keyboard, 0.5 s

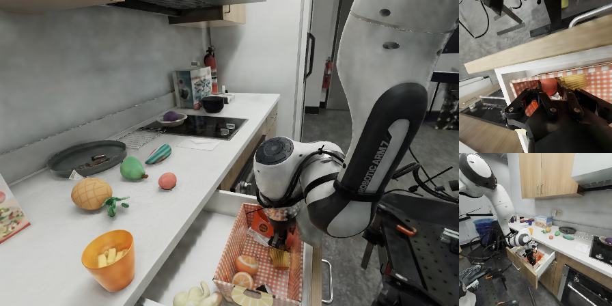R 134 500 464, 18 94 29, -50 34 -80, 41. Camera 577, -2 44 90, 100 4 0

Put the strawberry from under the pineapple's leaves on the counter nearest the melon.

> a8 r42 s12 x41
